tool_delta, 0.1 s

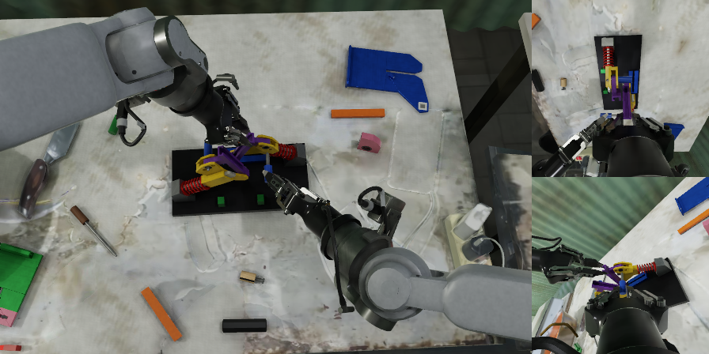R 6 870 333, -57 45 69, 65 76 4, 12. L -30 839 385, 41 91 3, -4 -2 100, 18. Camera 996, 0 94 35, 100 0 0

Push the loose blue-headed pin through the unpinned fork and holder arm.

R500498502501500500488 L500500500500500500482
